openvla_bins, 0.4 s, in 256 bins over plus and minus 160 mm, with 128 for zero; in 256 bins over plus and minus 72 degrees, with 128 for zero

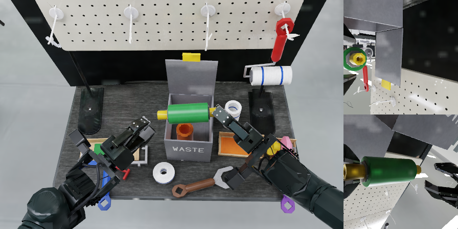R 119 -5 742, -76 -65 -3, -9 15 -98, 23. L -64 32 750, 71 -66 24, -13 -46 -88, 49. Camera 865, -5 -52 -85

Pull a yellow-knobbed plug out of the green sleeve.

128 128 128 128 128 128 0 143 114 133 128 129 128 120
